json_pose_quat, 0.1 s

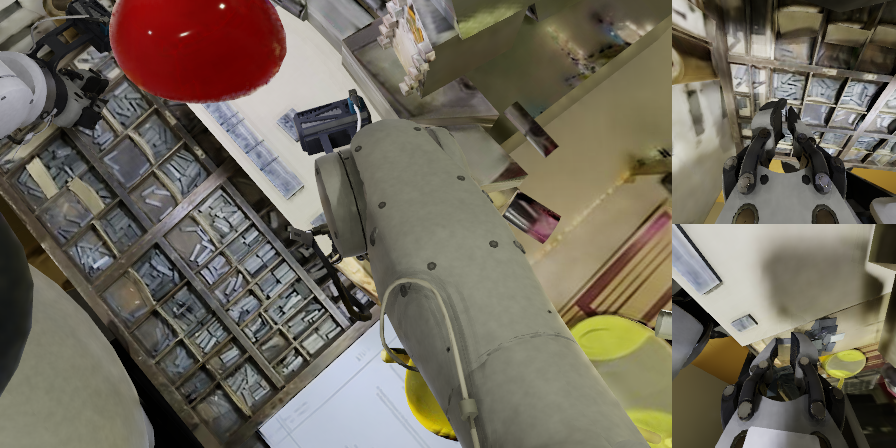R 356 -71 128, 2 3 -100, 90 -43 0, 16. L 245 318 -60, 34 3 -94, 8 -100 0, 1. Camera 231 -146 952, 13 13 -98, 73 -68 0
{"right": {"position": [0.356, -0.071, 0.128], "rotation": [0.010, -0.846, -0.533, -0.017], "gripper": 0.016}, "left": {"position": [0.245, 0.318, -0.060], "rotation": [0.009, -0.984, -0.039, -0.175], "gripper": 0.001}}

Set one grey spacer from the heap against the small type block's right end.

{"right": {"position": [0.356, -0.071, 0.131], "rotation": [0.010, -0.846, -0.532, -0.016], "gripper": 0.012}, "left": {"rotation": [0.009, -0.984, -0.039, -0.176], "gripper": 0.000}}
